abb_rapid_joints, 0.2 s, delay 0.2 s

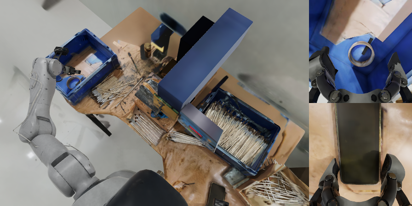R joints -16 3 -27 -128 -23 18 16, 284 -299 11, 49 24 -84, 45 -89 1, 88. L joints 98 -27 -126 -58 29 -9 -67, 269 795 116, 32 24 -91, 60 -80 0, 108. Camera 180 28 1205, 25 23 -94, 69 -72 0
T_ROB_R: MoveAbsJ [-15.7,2.5,-27.0,-127.6,-23.1,18.2,16.3], vmax, fine, tool0;
T_ROB_R: g_MoveTo 88.2;
T_ROB_L: MoveAbsJ [97.6,-27.3,-126.3,-58.0,29.3,-8.6,-67.2], vmax, fine, tool0;
T_ROB_L: g_MoveTo 107.8;

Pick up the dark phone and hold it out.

T_ROB_R: MoveAbsJ [-14.5,5.6,-25.3,-130.6,-23.3,17.2,19.5], vmax, fine, tool0;
T_ROB_R: g_MoveTo 47.4;
T_ROB_L: MoveAbsJ [104.0,-29.4,-137.0,-67.4,30.7,-6.0,-69.9], vmax, fine, tool0;
T_ROB_L: g_MoveTo 108.3;
